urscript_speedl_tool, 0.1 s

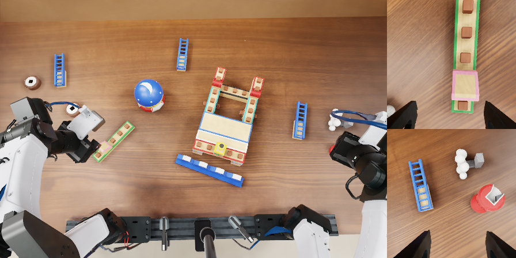R 390 585 147, 27 82 51, 89 -1 -45, 47. L -297 685 180, 18 95 27, 78 3 -63, 54. Camera 780, 0 95 30, 100 0 0

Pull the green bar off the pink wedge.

speedl(in_tool([0.000, 0.000, 0.000, 0.00, 0.00, 0.00]), a=5) # right
rq_move(125) # right
speedl(in_tool([-0.023, 0.011, 0.009, -0.01, 0.02, 0.03]), a=5) # left
rq_move(103) # left
